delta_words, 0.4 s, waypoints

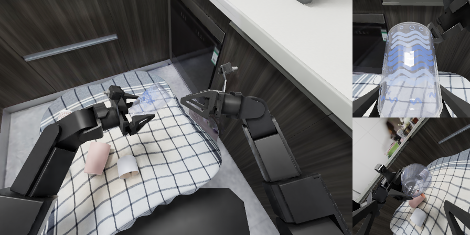R 34 354 263, -97 7 21, 20 73 65, 99. L -90 401 265, 82 28 49, 51 1 -86, 68. Base. Camera 615, 0 87 50, 100 0 0

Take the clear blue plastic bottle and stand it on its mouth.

R left 17 away 4 tipnear 1 ccw 1 tipleft 1 L right 10 up 12 near 6 tipaway 1 cw 3 tipright 2 close 6 B500500500
